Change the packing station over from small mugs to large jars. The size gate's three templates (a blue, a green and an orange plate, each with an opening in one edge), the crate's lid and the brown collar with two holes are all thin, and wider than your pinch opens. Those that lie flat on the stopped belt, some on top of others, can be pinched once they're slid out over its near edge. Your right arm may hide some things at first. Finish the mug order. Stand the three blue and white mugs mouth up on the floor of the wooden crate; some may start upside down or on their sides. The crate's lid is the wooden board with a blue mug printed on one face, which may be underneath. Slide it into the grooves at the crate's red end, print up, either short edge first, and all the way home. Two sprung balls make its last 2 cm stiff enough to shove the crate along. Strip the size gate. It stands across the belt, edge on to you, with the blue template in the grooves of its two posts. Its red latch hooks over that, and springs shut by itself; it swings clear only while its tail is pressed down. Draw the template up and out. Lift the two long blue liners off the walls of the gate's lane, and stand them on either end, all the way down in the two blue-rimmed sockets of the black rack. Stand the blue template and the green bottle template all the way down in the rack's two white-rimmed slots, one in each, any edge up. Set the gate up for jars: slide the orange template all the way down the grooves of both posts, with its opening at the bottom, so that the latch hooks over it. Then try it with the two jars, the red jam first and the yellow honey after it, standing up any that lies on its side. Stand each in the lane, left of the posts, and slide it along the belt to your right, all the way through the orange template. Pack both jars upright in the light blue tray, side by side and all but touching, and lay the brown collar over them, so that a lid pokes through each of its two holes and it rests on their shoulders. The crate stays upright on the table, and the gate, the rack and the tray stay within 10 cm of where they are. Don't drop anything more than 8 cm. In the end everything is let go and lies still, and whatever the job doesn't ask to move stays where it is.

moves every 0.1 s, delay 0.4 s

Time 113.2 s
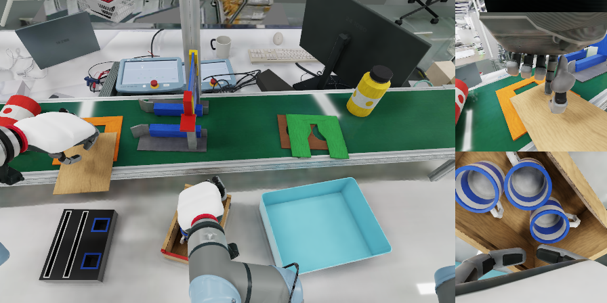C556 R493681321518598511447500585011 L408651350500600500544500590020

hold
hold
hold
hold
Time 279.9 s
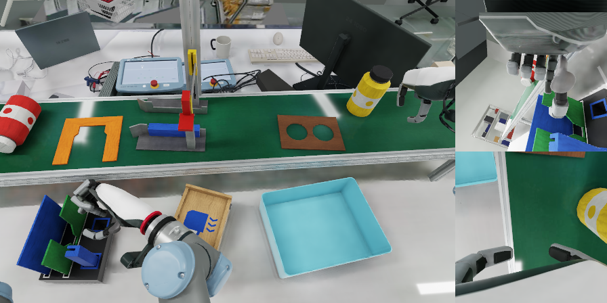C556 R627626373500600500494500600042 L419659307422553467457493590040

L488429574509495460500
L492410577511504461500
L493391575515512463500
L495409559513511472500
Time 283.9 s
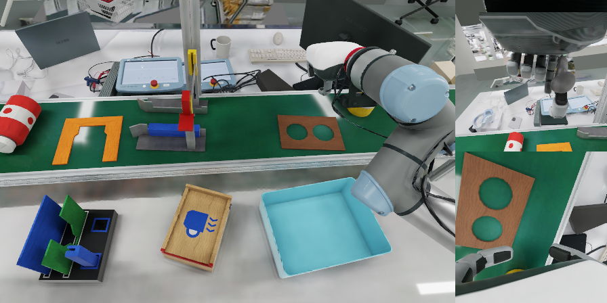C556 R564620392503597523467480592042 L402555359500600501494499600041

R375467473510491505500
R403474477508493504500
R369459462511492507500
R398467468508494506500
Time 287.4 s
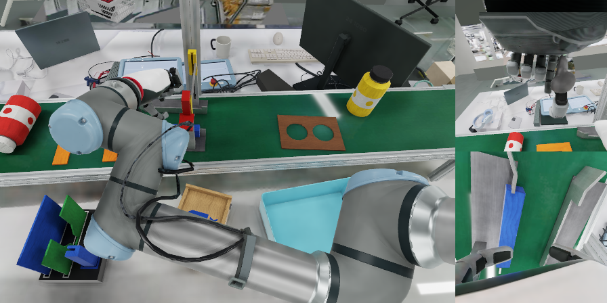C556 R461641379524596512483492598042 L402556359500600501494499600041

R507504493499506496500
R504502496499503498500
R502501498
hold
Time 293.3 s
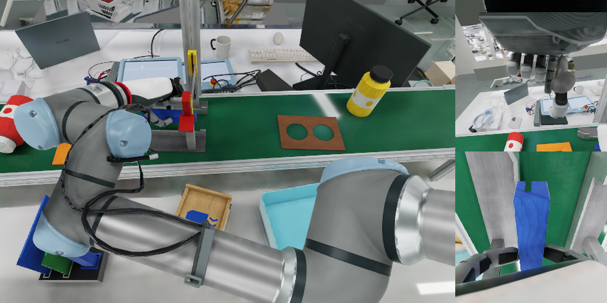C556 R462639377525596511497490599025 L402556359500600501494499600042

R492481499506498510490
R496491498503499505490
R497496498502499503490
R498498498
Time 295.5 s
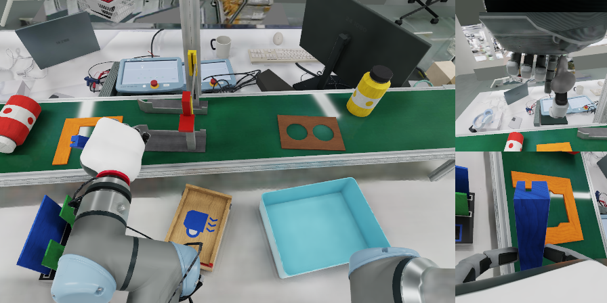C556 R430636334437569536509460591025 L402556359500600501494499600042

R500499491500500503490
R500499496
hold
hold
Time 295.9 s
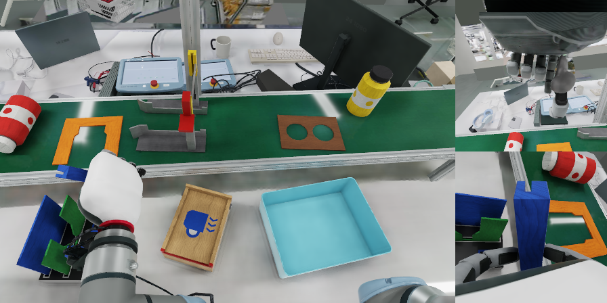C556 R430636320427558535514463592025 L402556359500600501494499600042

hold
hold
hold
R497507501498499501490
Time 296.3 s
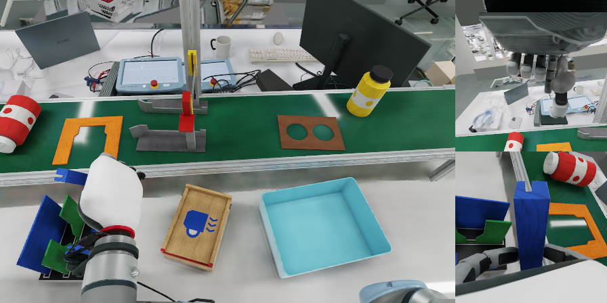C556 R430636319426557535515463592025 L402556359500600501494499600042

R490522500494497505490
R481544498489494509490
R474565496484491514490
R469582493479488518490
R469589489476487520490
R472587487475486520490
R479577487477487518490
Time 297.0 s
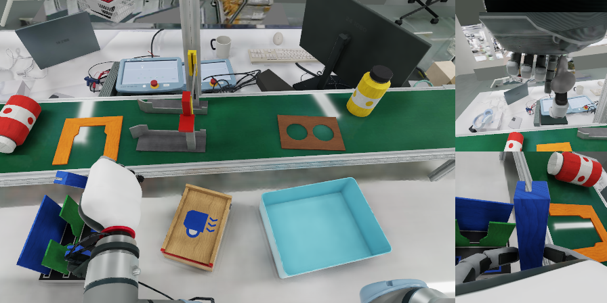C556 R427640319423556531514467594025 L402556359500600501494499600042

R486559489482490514490
R492539493488493510490
R497523497493496506490
R499512499497498503490
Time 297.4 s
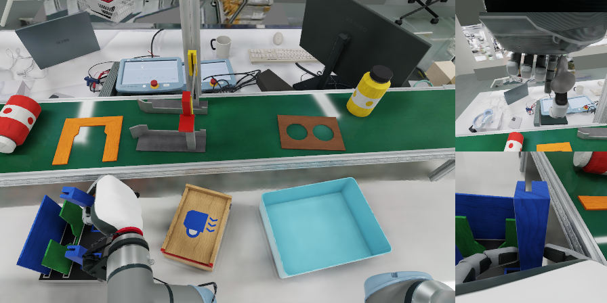C556 R420660316413547513507487599025 L402556359500600501494499600042

R500506501
R501503501
R501501502
hold
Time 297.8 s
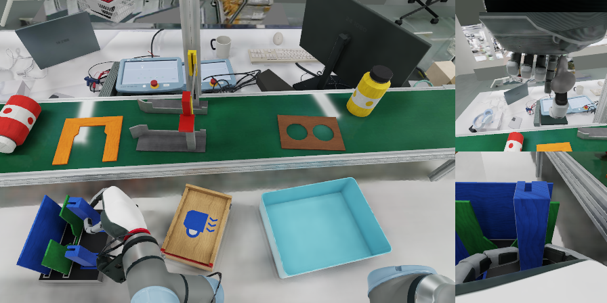C556 R417671314408539501501499600025 L402556359500600501494499600042

hold
hold
hold
hold
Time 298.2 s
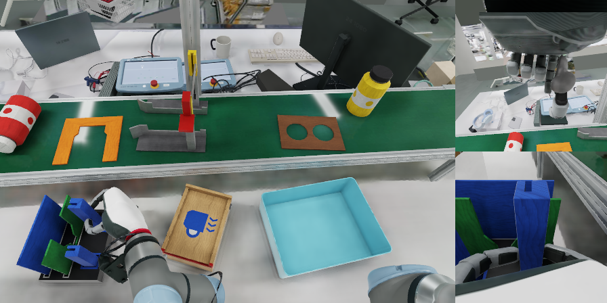C556 R417672314408538501500500600025 L402556359500600501494499600042

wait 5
R500504499
R500509498500499501490
R500510498
R500512498
R499512498
R499512498
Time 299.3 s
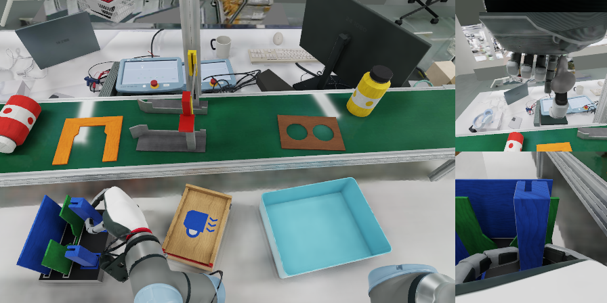C556 R417673314408538501501499600025 L402556359500600501494499600042

R498511498
R498511498
R498511497
R498511497
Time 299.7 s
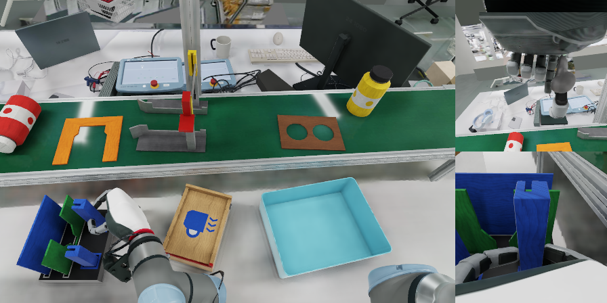C556 R418675315407538500500499600025 L402556359500600501494499600042

R498513498
R499513498
R498510498
R498509498
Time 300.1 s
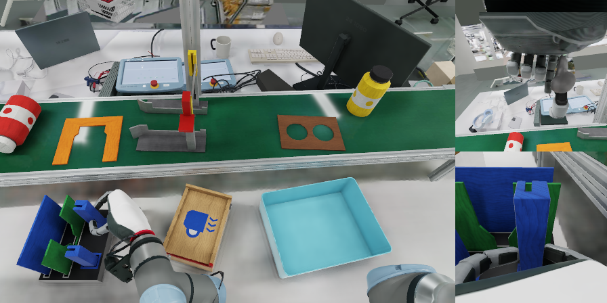C556 R418677315407537500500499600025 L402556359500600501494499600042

R498507498
R498506498
R498506498
R498506498
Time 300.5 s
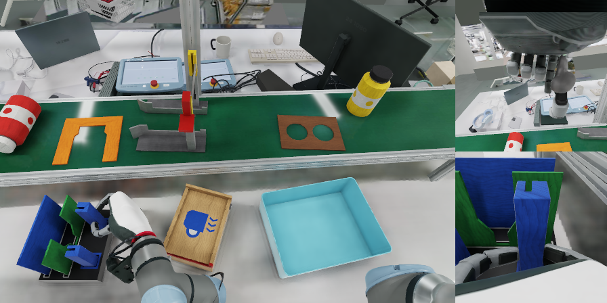C556 R418681314407538500500499600025 L402556359500600501494499600042

R498506498
R498505498
R498505498
R498505498
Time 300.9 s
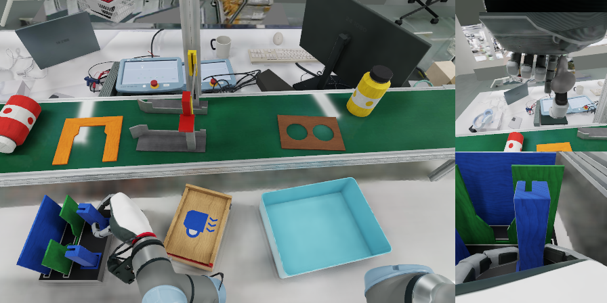C556 R418682314407538500500499600025 L402556359500600501494499600042

R498505498
R498504498
R498504498
R498504498
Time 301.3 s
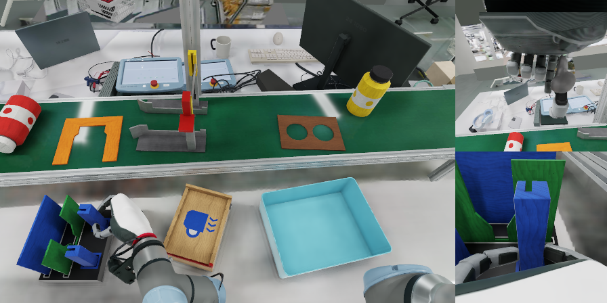C556 R418683314407538500500499600025 L402556359500600501494499600042

R498504498
R498505498
R498504498
R498503498
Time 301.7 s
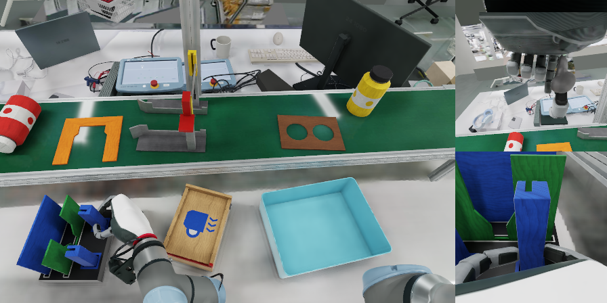C556 R418684314407538500500499600025 L402556359500600501494499600042

R498502498
R499502498
R499502498
R499502498
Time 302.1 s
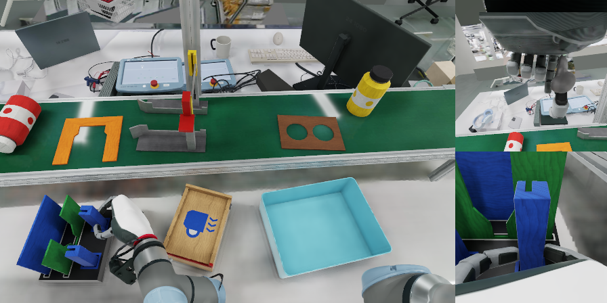C556 R418685314407538500500499600025 L402556359500600501494499600042

R500502498
R500502498
R500502498
R500502498
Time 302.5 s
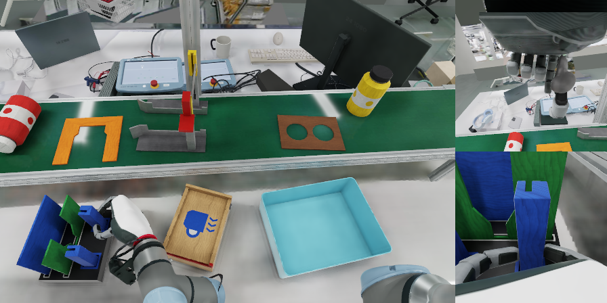C556 R417685314407537500500499600025 L402556359500600501494499600042

R500502498
R500502498
R500502498
R500502498
R500502498499499499530 L500500500500500500491
R500502498499499499530 L500500500500500500491
R500502498499499499524 L500500500500500500495
R500499500500500500507
hold
R501499501
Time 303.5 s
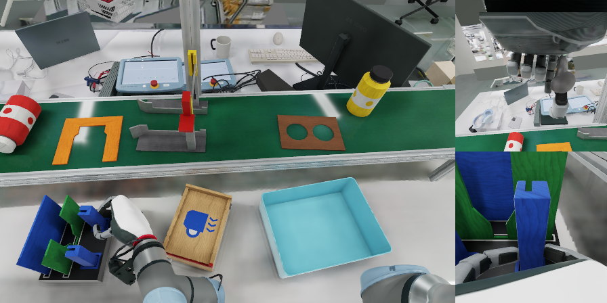C556 R417686314407538500500500600038 L402556359500600501494499600041

R501500501
R504497501 L500500500500500500489
R507495501 L500500500500500500489
R509494501
R509494501
R509494501 L500500500500500500489
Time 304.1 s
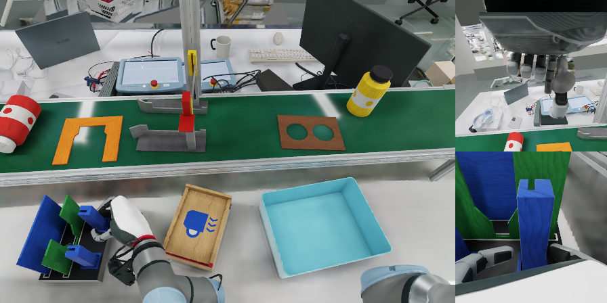C556 R417686314407538500499500600040 L402556359500600501494499600033

R508494501 L500500500500500500489
R508494501 L500500500500500500495
R508494501
R507495501
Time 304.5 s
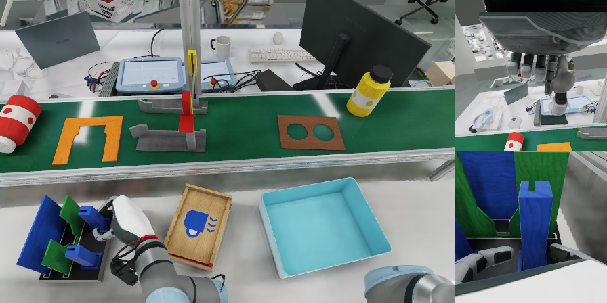C556 R419685314407538500499500600040 L402556359500600501494499600023

R507495501
R506496501
R505496501
R505496501
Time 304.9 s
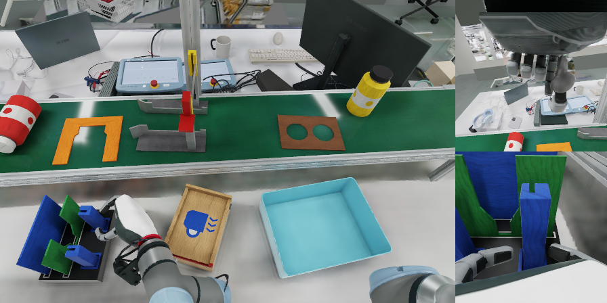C556 R421683314407538500500500600040 L402556359500600501494499600013

R503497501
R503497501 L500500500500500500489
R503498501 L500500500500500500489
R503498501
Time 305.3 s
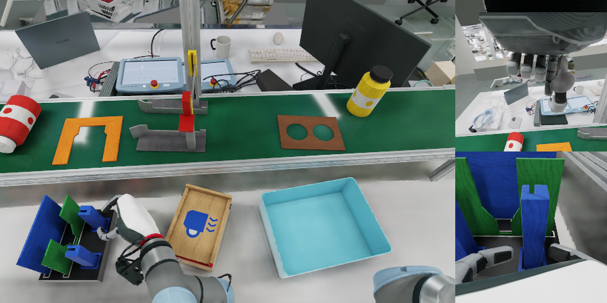C556 R422682314407538500500500600040 L402556359500600501494499600013

R503498501
R503498501
R503497501
R503497501
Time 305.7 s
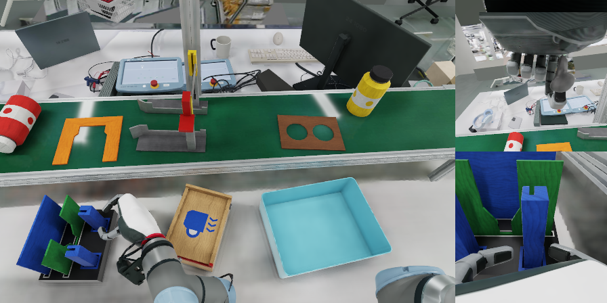C556 R423681314407538500500500600040 L402556359500600501494499600000

R503497501
R503497501
R503498501
R503498501
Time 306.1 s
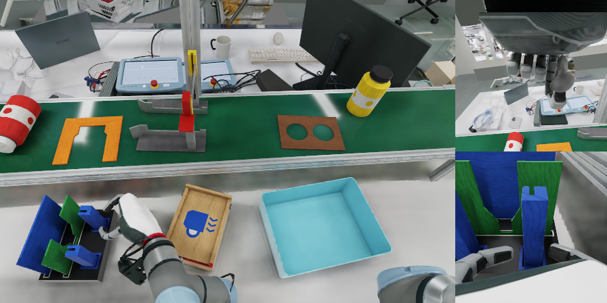C556 R424681314407538500500500600040 L402556359500600501494499600000

R502499501
R501499501
hold
hold
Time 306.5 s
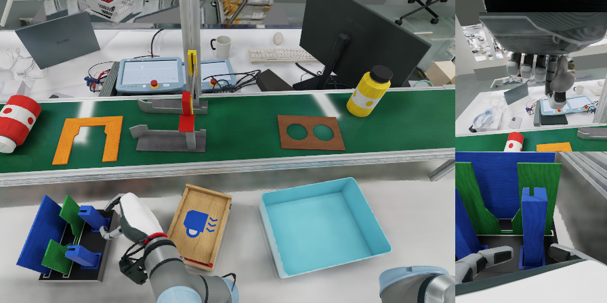C556 R425680314407538500500500600041 L402556359500600501494499600000

hold
R502499501500500499500
R507496501502499495500
R516491501504498490500
R527484501506496483500
R540477501508495477500
R554469501509494472500
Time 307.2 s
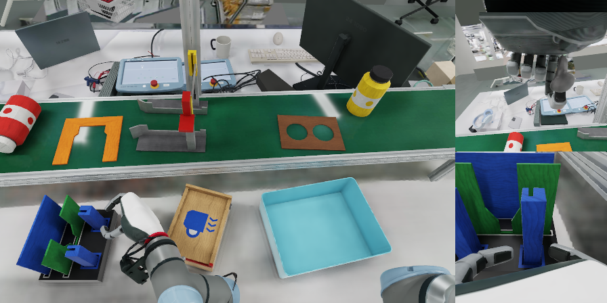C556 R425680314408538500500500600041 L402556359500600501494499600000

R568462501510493468500
R580456500511492466500
R589452499511492465500
R593451498510492466500
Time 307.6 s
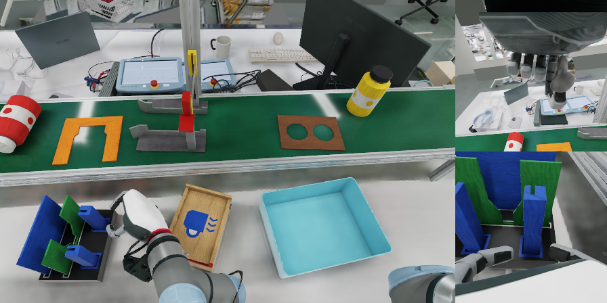C556 R431677314413549499496496600041 L402556359500600501494499600000

R590453497509493469500
R581459497507494474500
R563468498505495480500
R542478499503497487500
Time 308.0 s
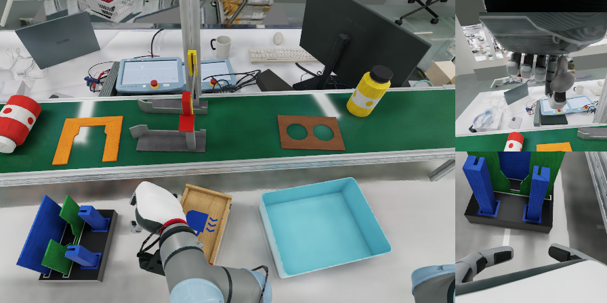C556 R448667314430571499488490599041 L402556359500600501494499600000

R525487500502498492500
R513493500501499496500
R506497500
R502499500
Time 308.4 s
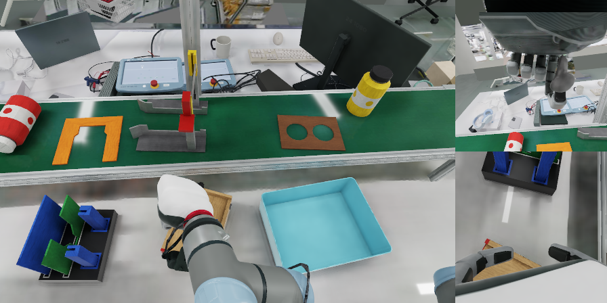C556 R468657313448585500480487597041 L402556359500600501494499600000

hold
hold
hold
R504499506500500499500
